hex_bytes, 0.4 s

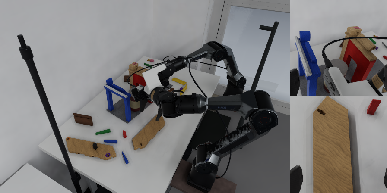R 24 675 705, -32 85 -42, -77 2 63, 88. L -1 482 675, -36 28 89, 88 -21 43, 88. Camera 775, 0 63 78, 100 0 0

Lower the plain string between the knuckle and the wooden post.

7EF7A08767FE7EE7AA000800800800800800800000
